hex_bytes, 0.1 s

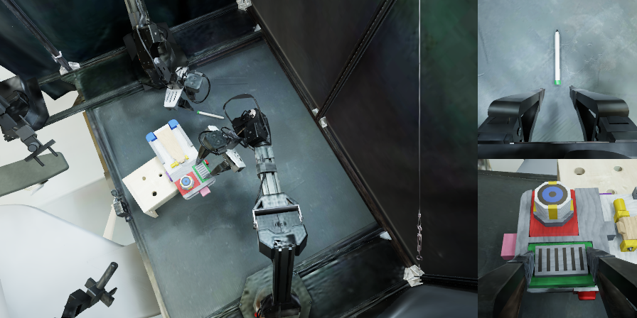R -102 863 240, -70 50 -51, -58 2 81, 43. L -162 973 512, 44 89 -13, -24 -2 -97, 32. Camera 1037, 0 95 30, 100 0 0

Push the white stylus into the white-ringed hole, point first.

800800800800800800FFF8048017FB806800807736
